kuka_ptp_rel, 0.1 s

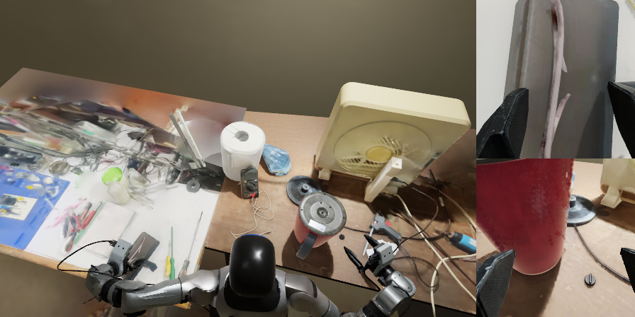R joints 30 -52 -76 -4 45 40 86, 159 -346 149, 82 50 -27, 50 -86 -6, 82. L joints 111 84 53 26 -89 -22 -70, 98 420 32, 56 -28 -78, -35 -93 8, 57. Camera -141 33 1043, 57 3 -82, 6 -100 0

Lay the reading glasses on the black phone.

L: PTP_REL {A1 2.50, A2 -1.42, A3 4.28, A4 -0.56, A5 0.40, A6 1.72, A7 -1.31}
L: GRIP(58.1)
